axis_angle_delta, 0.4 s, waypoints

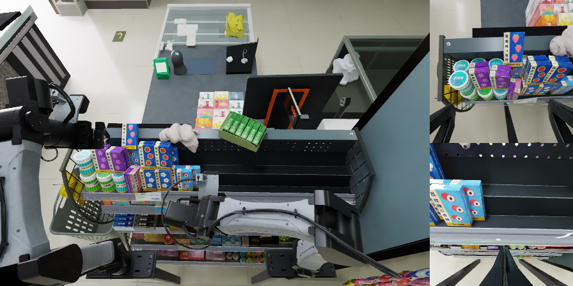R 179 0 124, 68 -2 -73, -1 -100 2, 0. L 277 323 312, 51 -1 -86, -2 -100 0, 98. Camera -80 -27 825, 54 1 -84, -1 -100 -2

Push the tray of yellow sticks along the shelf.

right position: -5.2 2.7 -14.6; rotation: 0.04 -1.00 -0.06 8.5
left position: 0.0 0.0 0.0; gripper: 9.8
